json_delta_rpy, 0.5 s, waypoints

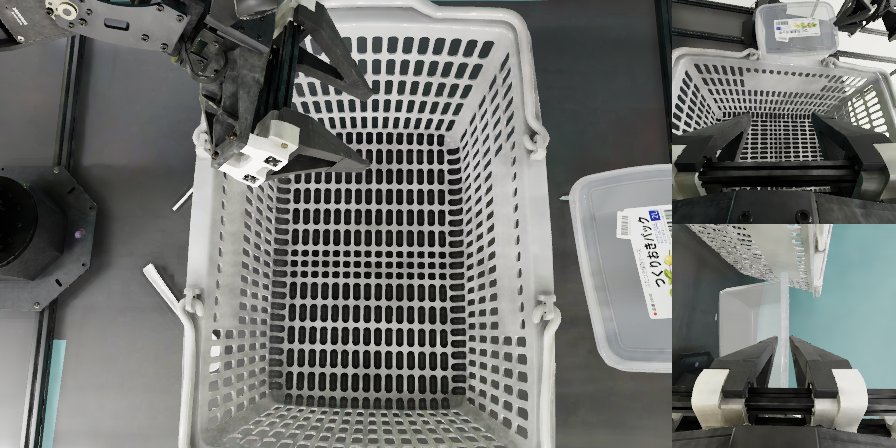R -163 -306 241, 80 56 -23, 16 17 97, 8. L 25 -2 361, -15 -79 -60, -98 3 21, 64. Camera -163 -14 793, 24 6 -97, 3 -100 -5

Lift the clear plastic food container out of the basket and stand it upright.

{"right": {"position": {"x": -13.3, "y": -1.9, "z": -78.8}, "rotation": {"roll": 4.0, "pitch": 0.5, "yaw": -4.8}, "grip": 0.00}, "left": {"position": {"x": -15.1, "y": 80.2, "z": -11.7}, "rotation": {"roll": 0.7, "pitch": -3.8, "yaw": -6.6}, "grip": 0.96}}
